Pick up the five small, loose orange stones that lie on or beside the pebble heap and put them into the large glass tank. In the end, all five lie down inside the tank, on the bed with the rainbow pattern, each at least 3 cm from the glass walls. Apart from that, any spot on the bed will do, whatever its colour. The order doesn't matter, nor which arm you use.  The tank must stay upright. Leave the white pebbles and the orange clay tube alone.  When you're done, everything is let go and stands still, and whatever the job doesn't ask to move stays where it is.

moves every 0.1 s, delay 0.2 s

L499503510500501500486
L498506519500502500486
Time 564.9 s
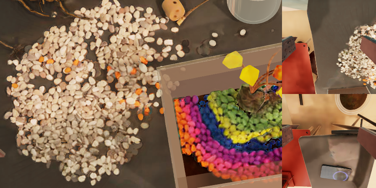C572 R607748264497600499600503496094e636720229 L406748288502600496505504600094e426715249

L496509535501510502482
L494511548502518503486
L493514554503525504482e470489515
L493516558504530505486e467487515
L493519556503527504482
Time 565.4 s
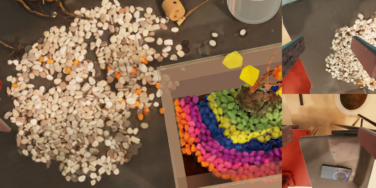C572 R607748264497600499600503496094e636720229 L405754309498600500530501595056e421711255

L493521554503522503485
L494521540502512502481
L496519528500503501486
L498515516
L499509507
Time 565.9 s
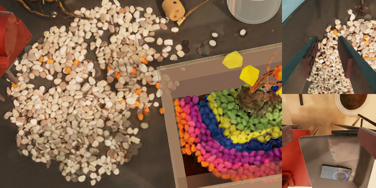C572 R607748264497600499600503496094e636720229 L403765334493600505560500580023e411701263

L499505502
hold
hold
hold
L500505499
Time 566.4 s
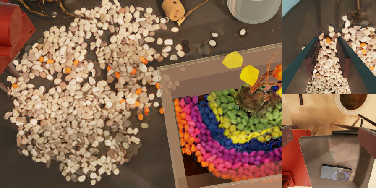C572 R607748264497600499600503496094e636720229 L403767336493600505560500580023e411697265

L499509500
L499512501
L500513500
L500510500
L499507500
L500504500500500499476
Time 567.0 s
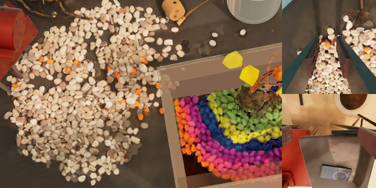C572 R607748264497600499600503496094e636720229 L403772336493600506560500580023e410697265

L500501500500500500476
L500500500500500500492
L500501499500500500494
L500501499500500500494
L500500500500500500494
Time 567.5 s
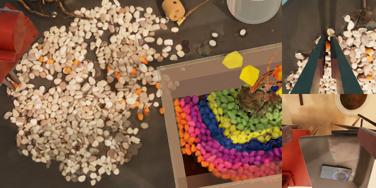C572 R607748264497600499600503496094e636720229 L402773336494600506560499580006e410697265

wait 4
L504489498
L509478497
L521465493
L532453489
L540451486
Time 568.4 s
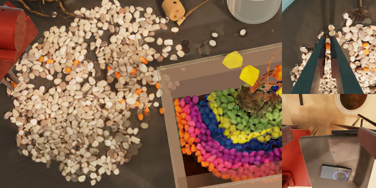C572 R607748264497600499600503496094e636720229 L406765334493600505560500580006e413698264

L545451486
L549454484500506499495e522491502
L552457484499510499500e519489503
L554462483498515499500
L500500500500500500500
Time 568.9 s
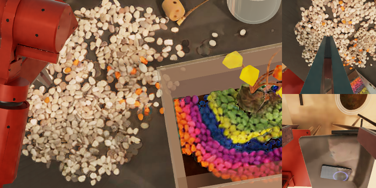C572 R607748264497600499600503496094e636720229 L430739325494600505565500576000e425695264

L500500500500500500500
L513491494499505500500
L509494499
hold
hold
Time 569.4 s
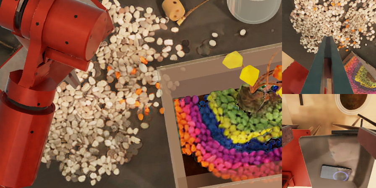C572 R607748264497600499600503496094e636720229 L438734324495600505571500570000e428693264

hold
L493508501500501500500
L487516502500503500500
L478529504498513499500
L469540506497522497500e460515499
L466547506497525497524e456514497
L465550505497527498524
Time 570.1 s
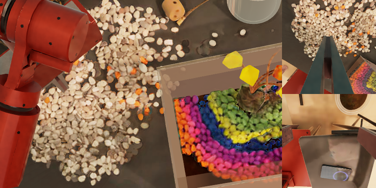C572 R607748264497600499600503496094e636720229 L428746326498600504583499556000e421697264

L475542504498517499514
L484532503499506499500
L492521501
L498512500
L499506500
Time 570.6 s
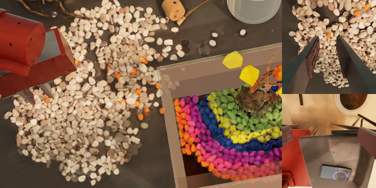C572 R607748264497600499600503496094e636720229 L417766328501600500595499531023e408702263

hold
hold
hold
L501505501
L501509502
L501512501
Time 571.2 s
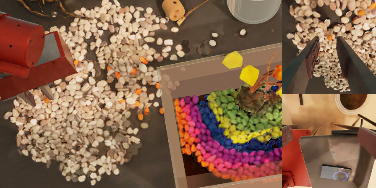C572 R607748264497600499600503496094e636720229 L417769328501600500595499531023e407702262

L501515501
L501512501
L501507500
L500503500500500500476
L500501500500500500476
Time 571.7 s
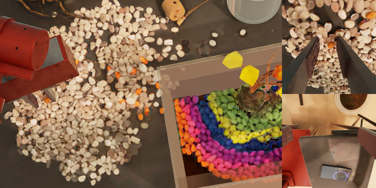C572 R607748264497600499600503496094e636720229 L417774329501600501595499532023e408703262

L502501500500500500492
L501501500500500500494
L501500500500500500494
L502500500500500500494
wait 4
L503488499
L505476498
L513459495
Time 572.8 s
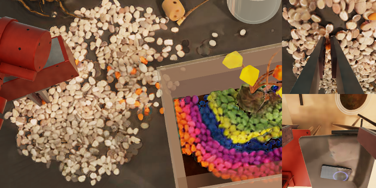C572 R607748264497600499600503496094e636720229 L417773328500600500595500531006e409702263

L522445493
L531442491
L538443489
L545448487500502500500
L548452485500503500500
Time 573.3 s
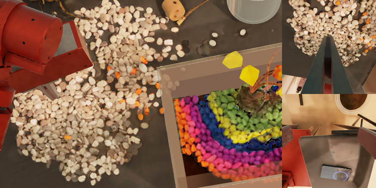C572 R607748264497600499600503496094e636720229 L433743323501600500595500531000e417697265

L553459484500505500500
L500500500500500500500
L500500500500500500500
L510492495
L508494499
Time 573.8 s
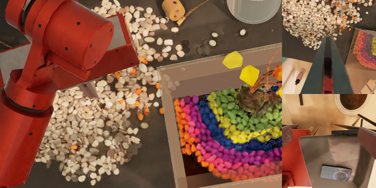C572 R607748264497600499600503496094e636720229 L444733318500600499596501529000e426691266

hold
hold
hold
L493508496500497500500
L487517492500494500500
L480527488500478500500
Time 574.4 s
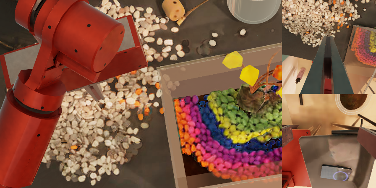C572 R607748264497600499600503496094e636720229 L446733317500600500596500530000e426695264

L476533485500465500500e486535484
L478535485499461500524e487532483
L480532488500460500524
L483533489500460501514
L484535490500460500500
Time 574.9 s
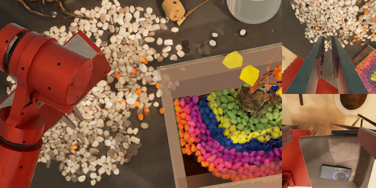C572 R607748264497600499600503496094e636720229 L433750311500600500555500584023e422709256

L488536492500468500500e494522482
L490537493499476500500e490520484
L494526496500487500500
L498515498500496500500
L500507499
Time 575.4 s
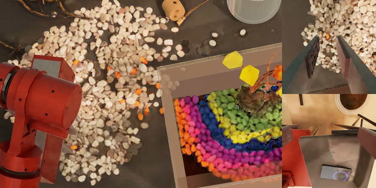C572 R607748264497600499600503496094e636720229 L429766307500600500513500599023e421718249

Le494501500
Le493500501
hold
hold
hold
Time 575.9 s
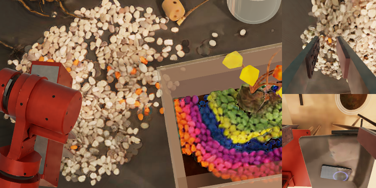C572 R607748264497600499600503496094e636720229 L428767307500600500511500599023e420719248

hold
L501505501
L503510502
L502513501
L501515500e490504497
L501512500e488504498
L500508500
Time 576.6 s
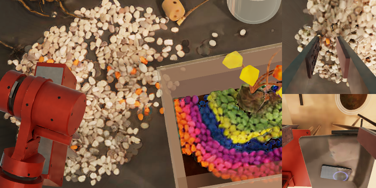C572 R607748264497600499600503496094e636720229 L430772308501600501511499599023e419720247

L499504500500500500495
L500501500500500500495
L500501500500500500490
L500501500500500500490
L499501499500501501493
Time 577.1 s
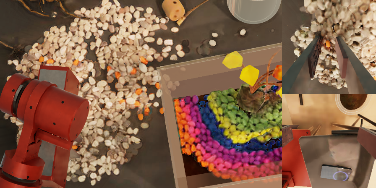C572 R607748264497600499600503496094e636720229 L430774308501600500511500599014e416721247

L499498500500501500494
L500500500500500500495
L500500500500500500495
L500500501500500500495
L500500500500500500495
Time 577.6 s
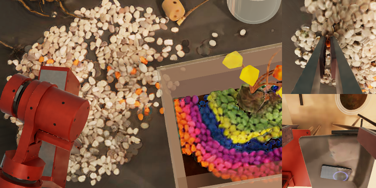C572 R607748264497600499600503496094e636720229 L430774308500600500512500599005e416721247

L500500500500500500505
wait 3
L500496500
L500493500
L500493500
L500493500
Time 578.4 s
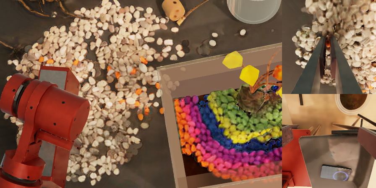C572 R607748264497600499600503496094e636720229 L429773308500600500512500599005e416721247

L500496500e492499502
Le492500501
hold
hold
hold
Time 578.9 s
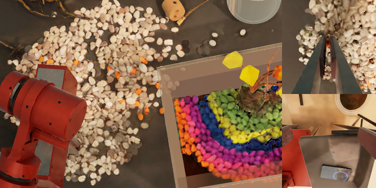C572 R607748264497600499600503496094e636720229 L429772307500600499511501599005e415719249

L501487500
L503475500
L511457500
L519442499
L529438499501506500500
L536439498501511500500e516465523
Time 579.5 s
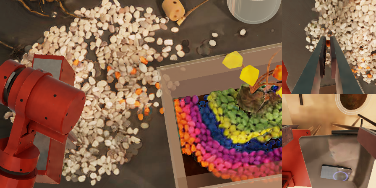C572 R607748264497600499600503496094e636720229 L433754307500600499511501599005e419712254

L545445498500521499500e515462522
L549450497500530499500
L557461495500536500500
L564470495500541500500
L567488495500542499500e519465508
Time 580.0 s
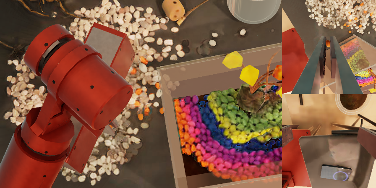C572 R607748264497600499600503496094e636720229 L462725304500600499561500580005e432692263

L568504495500541499500e516467506
L558526494499536500500
L549543496500531500500
L534556496500521500500
L520565497500513500500
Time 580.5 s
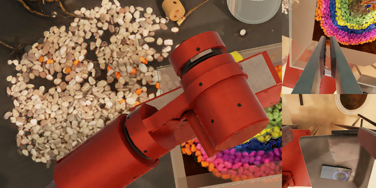C572 R607748264497600499600503496094e636720229 L494736300501600499597499523005e441681265

L510559498499506500500
L504548499
L500534499
L501523499
L500516499
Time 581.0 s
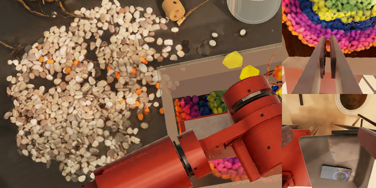C572 R607748264497600499600503496094e636720229 L499762299501600498599499515005e442684264

L500511499e500506498
L500506499500501500514
L500501500500501500511
hold
hold
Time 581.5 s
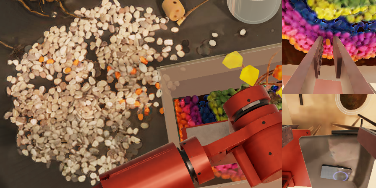C572 R607748264497600499600503496094e636720229 L499766299501600498599499515016e443685263

hold
hold
hold
hold
hold
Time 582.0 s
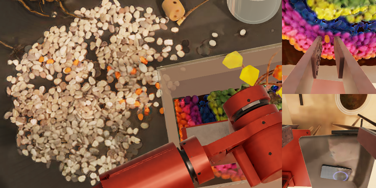C572 R607748264497600499600503496094e636720229 L499766299501600498599499514016e442684263

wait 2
L500489500
L500477500
L496459503
L493445505e498490504
L485440509501499500508e497489504
L478440512500499500508
L468446518501498501500
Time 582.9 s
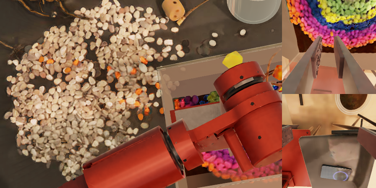C572 R607748264497600499600503496094e636720229 L495743301501600498599500514021e439678266

L458453523503496501500
L450468527505491502500
L443481529507485504500e471502506
L441495530509481506500e472513503
L440506530510479506500
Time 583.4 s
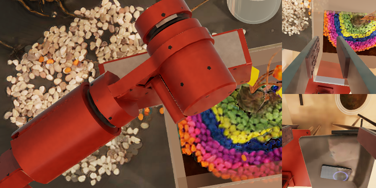C572 R607748264497600499600503496094e636720229 L472721315497600505596502528024e427672271

L442516529511479506500
L443523528511478507500
L445531526509480506500
L448535525509482505500e484528493
L451540524507487504500e487528491
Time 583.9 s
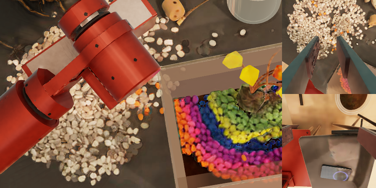C572 R607748264497600499600503496094e636720229 L438733333479595522575501566024e412682271

L454544522504491503500
L458547520502495501500
L461549518
L472543513
L482537509
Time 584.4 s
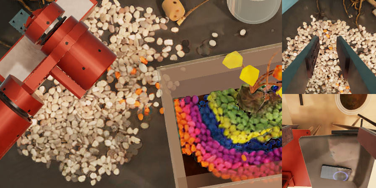C572 R607748264497600499600503496094e636720229 L418755345474593525567499574024e405691268

L490524504
L497514502
L499507501
hold
hold
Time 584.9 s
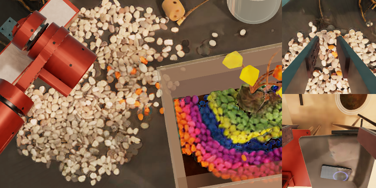C572 R607748264497600499600503496094e636720229 L412767347473593524566500575024e405694267

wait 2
L502504501
L503509503
L503513503
L502515502
L501511500
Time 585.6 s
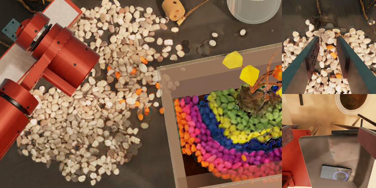C572 R607748264497600499600503496094e636720229 L413771348474593524566499575024e407694267

L501507500
L500504500500500500495
L500501500500500500495
L501501500500500500490
L501501500500500500490
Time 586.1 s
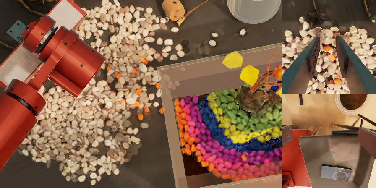C572 R607748264497600499600503496094e636720229 L413773348473593524567500575020e409694267

L501501500500500499492
L501501500500500500494
L501500500500500500495
L501500500500500499495
L501500500500500499495
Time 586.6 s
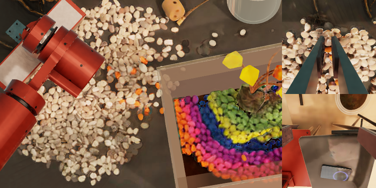C572 R607748264497600499600503496094e636720229 L412773349473593525567500574009e409694267

L500501499500499500505
hold
hold
hold
hold
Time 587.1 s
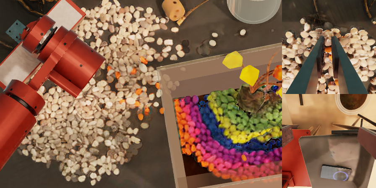C572 R607748264497600499600503496094e636720229 L413773349473593525567500575009e409694267

L501500500500500500514
L501499500500500500508
L502499499
L502499497
L501501498
L499503500
